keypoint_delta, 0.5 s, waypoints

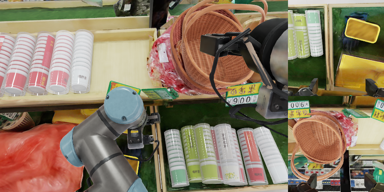R 168 239 311, -5 53 85, -100 0 -6, 87. L -18 610 324, 7 93 36, -99 10 -5, 88. Camera 1046, 0 81 59, 100 0 0

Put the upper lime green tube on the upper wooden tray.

R500500500504500501496500500 L716632534488497497489510492
